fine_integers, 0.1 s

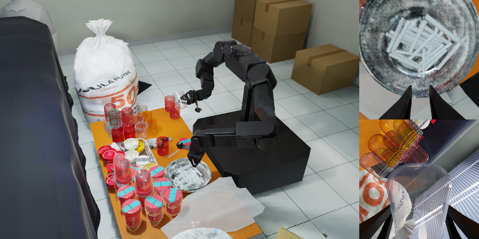R 293 -203 191, 100 -2 -5, 5 70 71, 69. L 412 323 133, 6 -4 -100, -68 -74 -1, 24. Camera 920 1478 1268, -28 -77 -56, -94 35 0
29309,-20320,19086,6576,15215,5958,6869,41213,32268,13296,29095,-11343,1106,2410

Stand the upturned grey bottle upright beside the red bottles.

29546,-19384,18969,4011,15662,3972,5822,40060,32605,11602,29083,-11399,732,2490
